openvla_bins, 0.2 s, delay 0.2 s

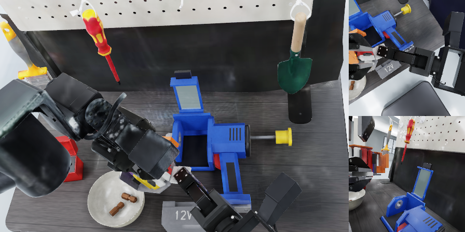R 19 112 751, -53 -54 65, 45 48 76, 7. L -32 82 696, 45 48 75, -55 81 -19, 22. Camera 856, -19 -51 -84

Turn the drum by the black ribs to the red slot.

128 128 128 128 128 128 0 125 132 127 141 141 149 52
